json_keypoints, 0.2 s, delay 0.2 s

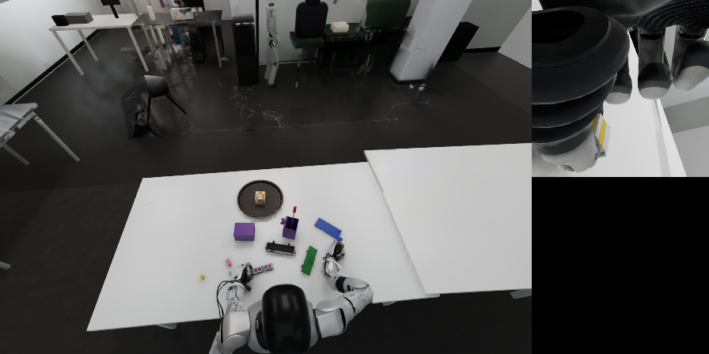R 293 -332 19, 3 -86 -51, -100 -4 0, 18, tips -6 -84 130, -7 -115 130, 4 -79 86, 19 -84 84, 33 -87 74. L 229 108 18, 16 -56 -81, 97 23 3, 19, tips -10 82 132, -13 113 133, -1 79 85, 14 83 83, 28 83 77. Camera -73 42 1062, 64 -2 -77, -6 -100 -2
{"right": {"points": [289.4, -228.2, 80.2, 312.0, -330.9, 19.4, 274.2, -332.3, 19.3], "thumb": [-5.9, -84.2, 129.5], "index": [-7.2, -115.1, 129.6], "middle": [3.8, -79.4, 85.9], "ring": [18.6, -83.6, 83.8], "little": [33.3, -87.4, 73.7]}, "left": {"points": [209.5, 175.5, 115.2, 247.8, 112.8, 18.4, 210.4, 103.8, 17.1], "thumb": [-9.9, 82.0, 132.2], "index": [-13.1, 113.2, 133.2], "middle": [-1.0, 79.2, 85.1], "ring": [13.9, 82.6, 83.2], "little": [28.3, 82.8, 76.7]}}

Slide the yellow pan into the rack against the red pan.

{"right": {"points": [289.8, -225.9, 85.2, 305.1, -328.8, 24.6, 285.2, -329.7, 24.4], "middle": [3.8, -79.4, 86.0], "ring": [18.6, -83.6, 83.9]}, "left": {"points": [209.5, 175.6, 115.2, 238.9, 110.7, 18.1, 219.4, 106.0, 17.4], "thumb": [-10.1, 81.4, 132.5], "index": [-13.0, 112.4, 133.0]}}
